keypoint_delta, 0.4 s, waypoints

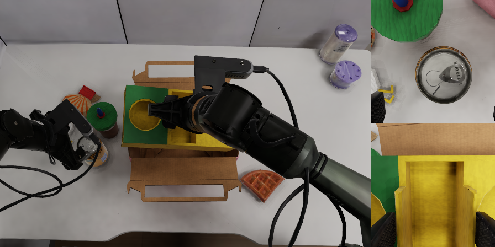R 9 551 265, -22 87 43, 97 23 3, 60. L -253 718 269, 24 93 26, 66 4 -75, 84. Camera 863, 1 91 40, 100 -1 0

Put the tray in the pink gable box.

R500500500511503500489498499 L500502500506498490500504497
